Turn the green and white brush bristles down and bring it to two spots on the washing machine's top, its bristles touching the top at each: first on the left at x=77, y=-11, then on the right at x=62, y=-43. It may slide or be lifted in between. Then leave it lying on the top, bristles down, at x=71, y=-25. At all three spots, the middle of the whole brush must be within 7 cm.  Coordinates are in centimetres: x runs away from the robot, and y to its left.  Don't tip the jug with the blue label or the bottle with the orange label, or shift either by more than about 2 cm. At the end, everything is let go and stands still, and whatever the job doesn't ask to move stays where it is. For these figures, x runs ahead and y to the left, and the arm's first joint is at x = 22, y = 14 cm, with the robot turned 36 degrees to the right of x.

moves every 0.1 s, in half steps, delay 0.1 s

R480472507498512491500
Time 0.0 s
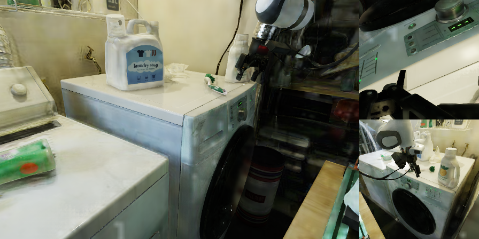C522 R572542467480597513416490447088e628429359

R458444513495526480500
R439430519494536473500
R430428527495542467500
R433446533496546466500
R438462539496548463500
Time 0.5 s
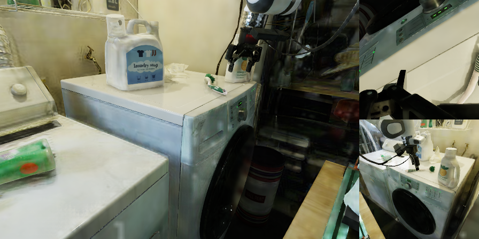C522 R562531468496599514407501464088e623430362

R438480542498548464500
R434488543499548463500
R431494543502548463500
R427496541504548462500
R430496539508544464500
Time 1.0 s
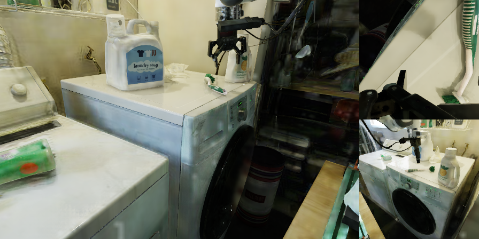C522 R551528472520597512403521492088e610434372

R437496537508540466500
R447494534507534472500
R466492528505524479500
R472490525507520483500
R478486520505518485500
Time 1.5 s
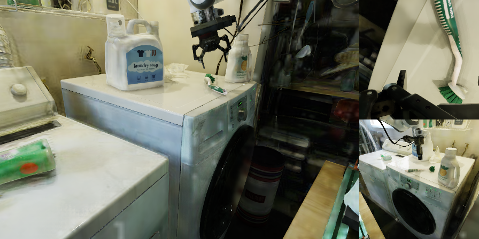C522 R542529476537593510407536510088e597442382

R479484516505516485500
R479484513505514485500
R479486513505514488500
R479488513505514488500
R482488513505514488500
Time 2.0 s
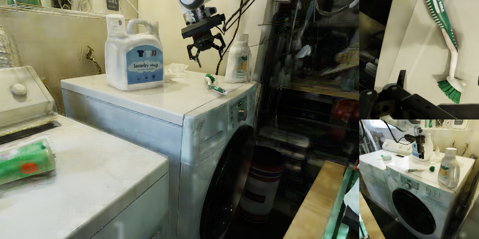C522 R538527477543590509410541518088e592447386

R488490511503510489500
R492492509503508492500
R498492507502506493500
R503492506502504493500
R504490504502504493500
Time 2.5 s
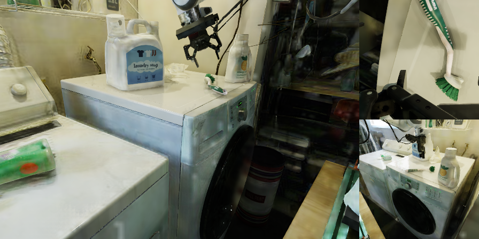C522 R536527478545589509412543522088e588450388

R503492503502504496500
R501494501
hold
hold
hold
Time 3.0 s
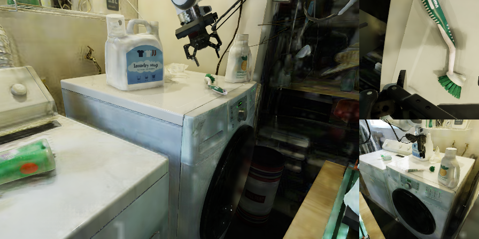C522 R536526479547588509413544523088e587451388

hold
hold
hold
R499526514500498503460
R497554527500496506460
R497560530500496508460
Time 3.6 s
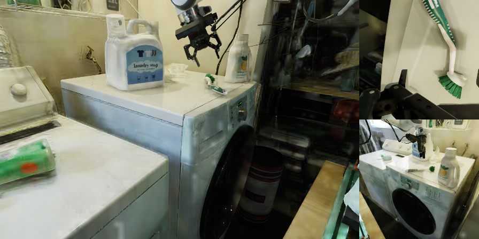C522 R537527480547588509414544524075e587452389

R502574533499496511460
R508576527499494511462
R510566520498496513472
R511558512498496510482
R511548506497496508491
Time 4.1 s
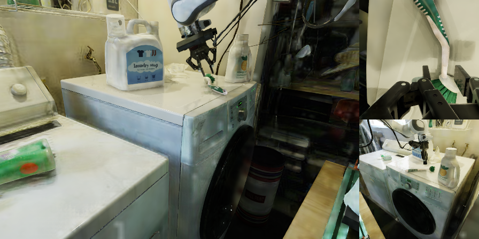C522 R538539485546588510413543523028e586454391

R508542503497496508500
R507536502497496508500
R507532502497498508500
R507530499497498508500
R506528500497498508500
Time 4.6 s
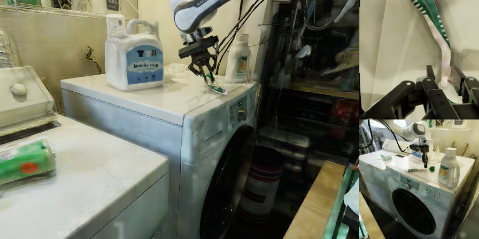C522 R540545486546588510413543523028e586454392

R506528500498498510500
R506528500498498510500
R504522499497498508500
R503516497497498508500
R499512496498498507500
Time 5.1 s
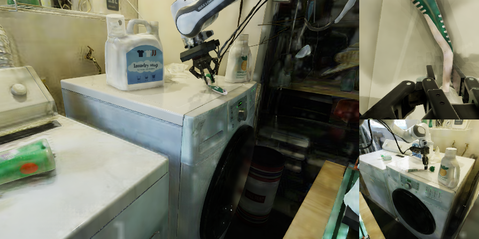C522 R541547486546588510412543522028e586455393

R497512497500498508500
R497510497500498508500
R499510496498498507500
R500508494498498507500
R502504493497498505500
R502504493497498505500
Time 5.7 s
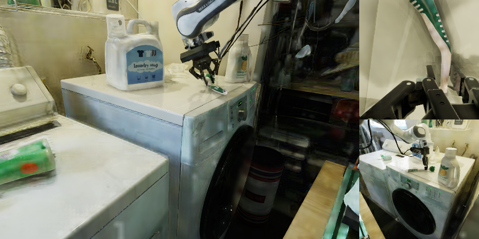C522 R541548487544589511411541522027e587454392

R502504493
R500504492
R500504492
R500504492
R500504494
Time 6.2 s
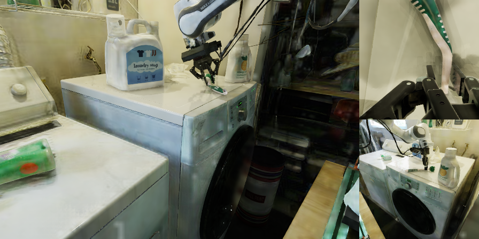C522 R541548487542590510411539521027e588453392

R499504496
hold
hold
hold
R499502499500502500472
R499502499499502499472
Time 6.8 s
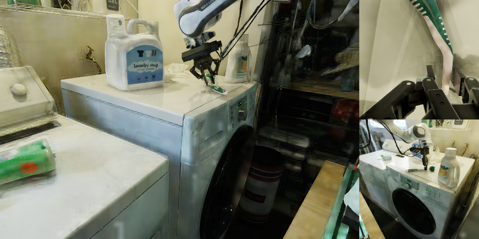C522 R541548486542590510410539521024e588453392

R500502500500500500475
R501498504501500499485
R500498506501500499489
R500498506501500499489
R500498506501500499489
R500498506
R500498506
R500498506
R500498506
R490470501501500504490
R480442496500500508490
R466436480497502524490
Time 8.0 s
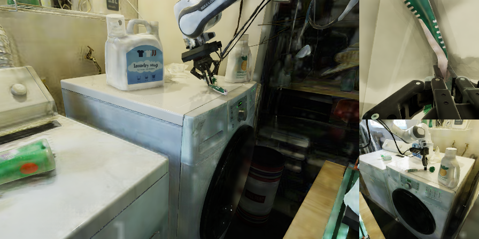C522 R540548486541591510410539521011e589452391

R455436462494502538490
R451450448493500549490
R454464442493498555490
R460474434493498555490
R463480431493498555490
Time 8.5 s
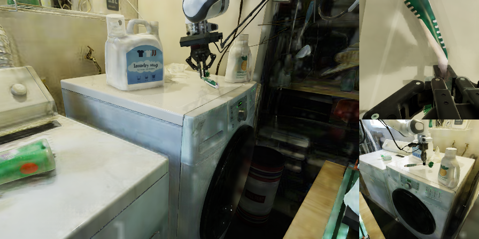C522 R529541481515599506403513521011e595446387

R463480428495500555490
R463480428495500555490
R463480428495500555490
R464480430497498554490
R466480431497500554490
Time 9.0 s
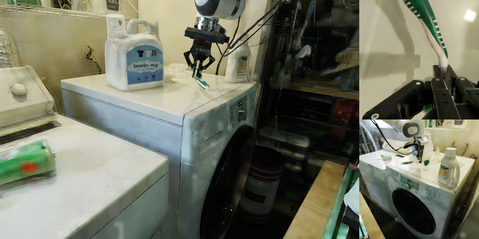C522 R519539471480598502404480521011e603439380

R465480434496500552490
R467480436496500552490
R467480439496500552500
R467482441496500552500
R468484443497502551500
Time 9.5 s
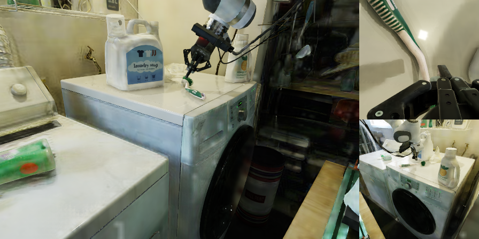C522 R510537461448585497417450523000e607436375

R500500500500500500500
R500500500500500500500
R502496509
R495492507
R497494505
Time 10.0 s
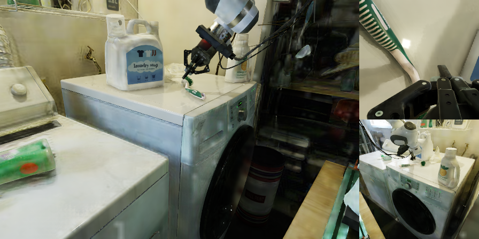C522 R509538458442581496421444523000e608435373

R497494505
R498490507508502485528
R498484507516502473528
R495482507523502463525
R490482501526502460516
R490484498526502458507
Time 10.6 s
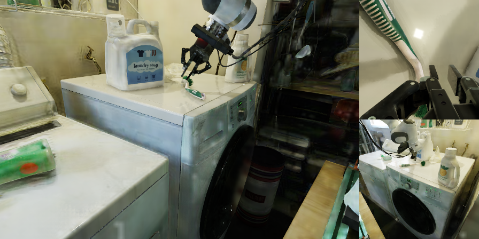C522 R510538460457590504411457518028e608435373

R494486500526502458500
R498488504525502456500
R503492506524502455500
R504496510521502454500
R501500513520502453500
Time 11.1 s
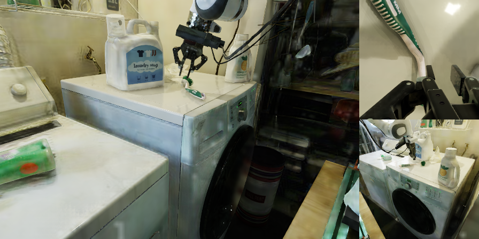C522 R510536459484597521402482511028e605436372

R499502514520502450500
R498504515520502450500
R496504517520502450500
R495506518519502449500
R497510521519504449500
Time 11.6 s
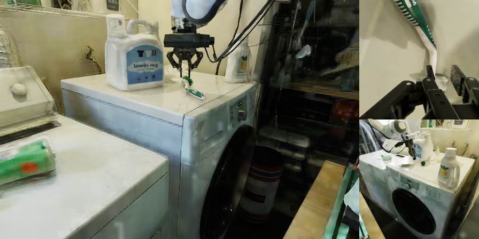C522 R511537460514593533401511510028e597439374

R497514524519504449500
R498526528514502461500
R500532530510502475500
R503532530506502486500
R507524526503502492500
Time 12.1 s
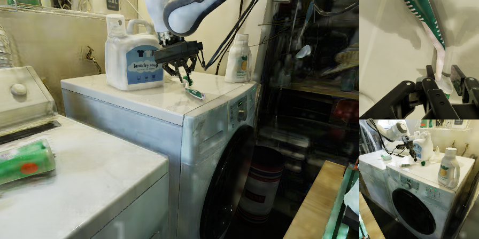C522 R512543464533586539406531512028e588446378

R505512517503502495500
R502506511
R500506508
R500510508
R499512511
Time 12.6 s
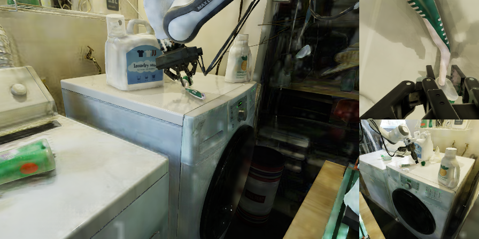C522 R514546466536585539407533513028e586448380

R501516513
R499512511
R497508508
R494504505
R493500504
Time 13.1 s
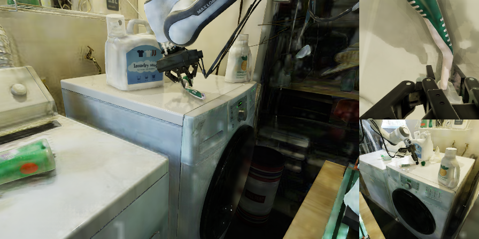C522 R515548467536585539407534513028e585448380

R493500504
R496500504
hold
hold
hold
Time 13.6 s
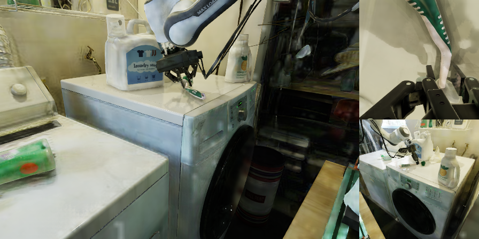C522 R514548468536584540407533513028e585448380

hold
hold
hold
hold
R500504497500500500472
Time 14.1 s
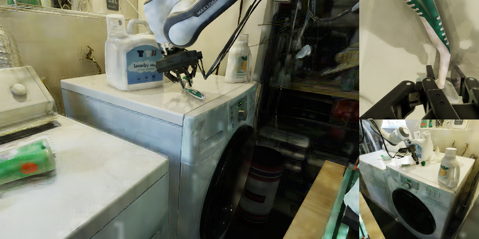C522 R514548467536584540407533513028e585448380

R500506497500500500472
R500506497500500500475
R500506497500500500485
R500474497498500504489
R500444497497500511489
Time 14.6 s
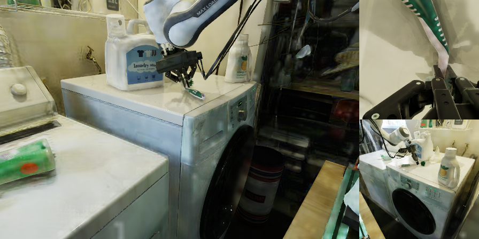C522 R514548467536584540407533513010e586448380

R499440487494500527489
R504442475488500540490
R512458462484498549490
R521472454484498552490
R521480449486496553490
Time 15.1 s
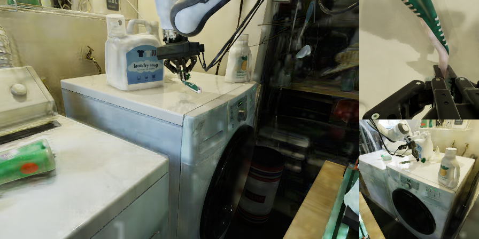C522 R510540468516591538402511513010e592443377

R519486443486496553490
R513486443486496553490
R509484444486496553490
R504482448488496553490
R501480451488496553490
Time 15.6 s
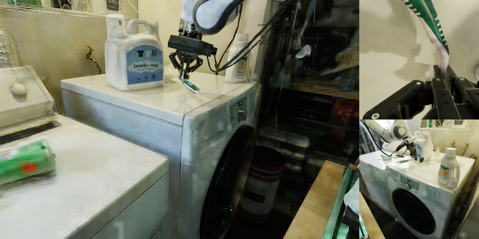C522 R507539462483593531403478513010e603436372

R500482452490496552490
R497482454490496552490
R495482456490498552490
R496482463492498545490
R502484469495498534490
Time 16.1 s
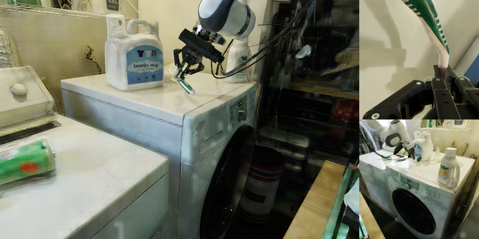C522 R503538456452584524416448515010e607434368

R497484470495498537490
R496484471495496534490
R493484474495496534490
R489482475495498539490
R480478475495496545490
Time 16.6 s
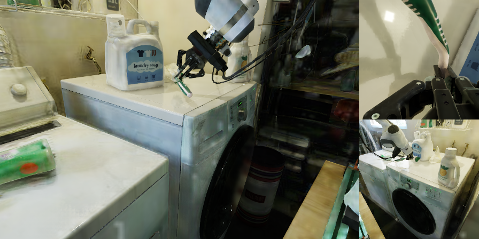C522 R502538452436574521429432519010e607434367

R473482473493496552490
R473484476494496556490
R478492485497496548490
R486502491498496537490
R492508494499498525490
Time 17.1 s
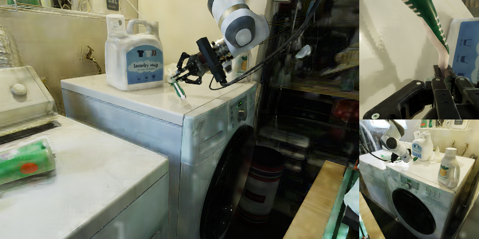C522 R498539448417554517450416522010e607434369

R495508494500498521490
R495504494501500516490
R499502496501500513490
R500502497502500509490
R501504499502500509490
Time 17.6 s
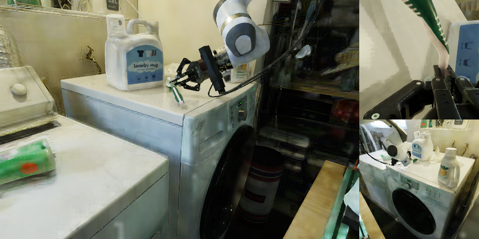C522 R497542447414549516455414523010e606435371

R503500500502500509490
R503498500501500507490
R503498500501500507490
R504498499
R504498499
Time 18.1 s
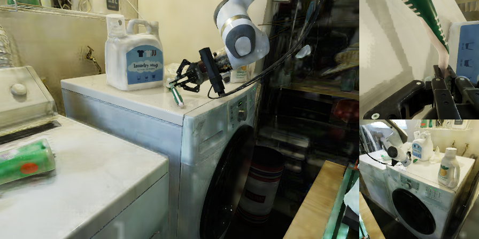C522 R497543447413548516456413522010e605435371

R504498499
R504498499
R503498500
hold
R500498497
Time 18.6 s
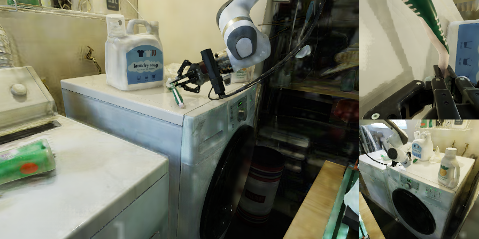C522 R498543447412545516459412522010e606435372

R499498496
R499498496
R499498496
R500498497
hold
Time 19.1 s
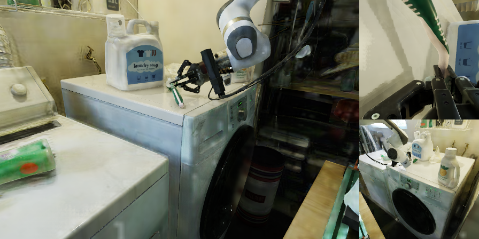C522 R497543447412545516459412522010e606435372

hold
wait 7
R498498504502500496523
R495498507502500493523
R495498507505500488522
R493498507507498481514
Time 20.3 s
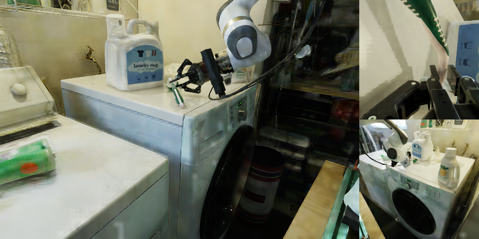C522 R498543447413547517457412521028e606435371

R490500506510496469505
R487500506514496461500
R484500506514496455500
R483500505514496453500
R486502505514494453500
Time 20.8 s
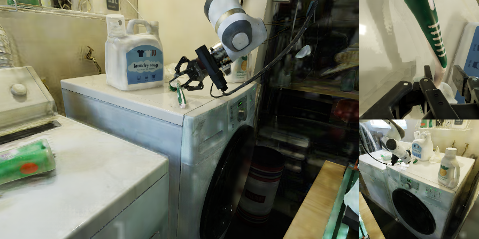C522 R499543447426565518436424511033e605435369

R488504508512496457500
R490506506509498468500
R497512500507498469500
R502516496504500475500
R505512493504498472500
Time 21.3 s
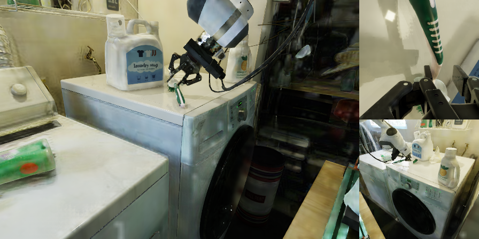C522 R498543447442579521420440502033e604435368

R506510489504500475500
R513504478505496469500
R519500467505494461500
R524502457503492455500
R528500459501494456500
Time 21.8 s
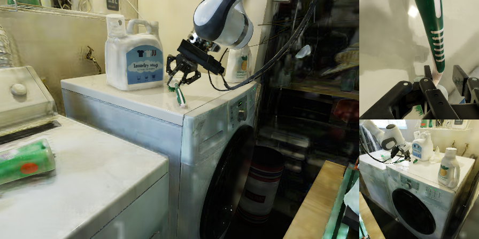C522 R499544443458588523409459494033e605434367

R525500467501496462500
R517500480502496466500
R512502487502496469500
R509504492502496469500
R506504495502498472500
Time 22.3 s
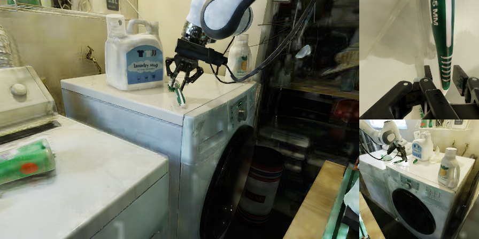C522 R503544436476595522403478488033e608433365

R504504496502496463500
R503504497503492455500
R496504504502494463500
R488506511503498476500
R488512516502502487500
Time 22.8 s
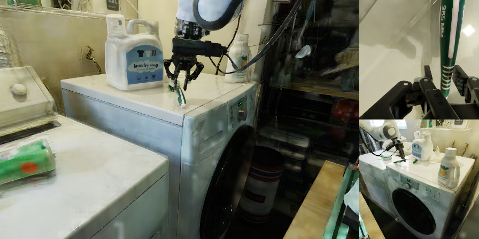C522 R505543433492598521402496482033e606433365

R491514516502504490500
R492512515503504492500
R494508514503504492500
R492506512503504495500
R494504508
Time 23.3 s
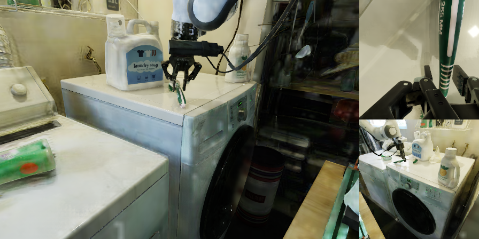C522 R504544435496598522402500483033e603434366

R497502505
hold
hold
hold
hold
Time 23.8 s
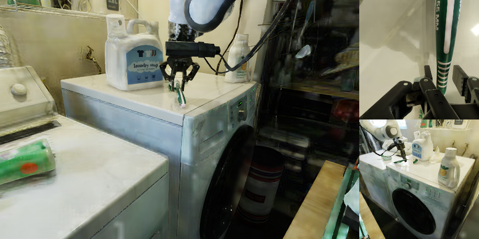C522 R504545436497597522401501484033e602435366

hold
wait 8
R503500497
R503502497
R503502497
hold
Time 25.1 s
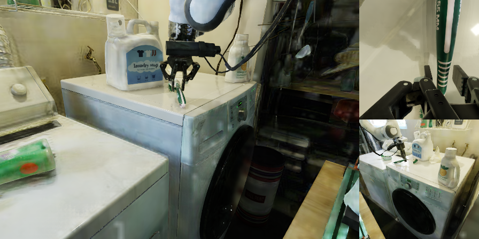C522 R504544436497597522401500484033e602435366

hold
hold
hold
hold
R497500500500500500466
R497500500500500500466
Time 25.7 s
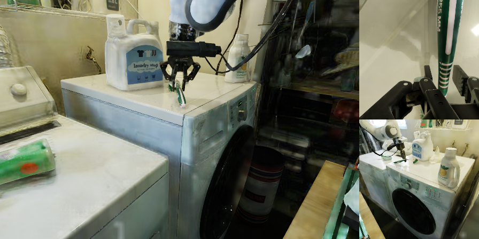C522 R504544435497597522401501484030e602435366

R499500501500500500470
R499500501500500500480
R499500501500500500484
R499500501500500500484
R499500501500500500484
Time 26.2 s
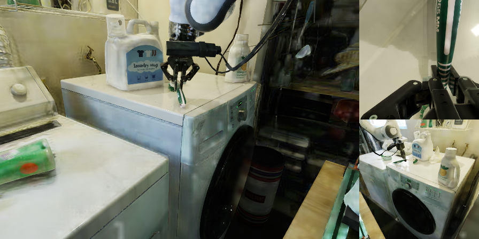C522 R504544435497597522401500484016e603435366

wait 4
R513480523
R526460547497502500490
R540458569
R549464582497504500490
R553476584494504500490
R538490557494502500490
R534496556494502500490
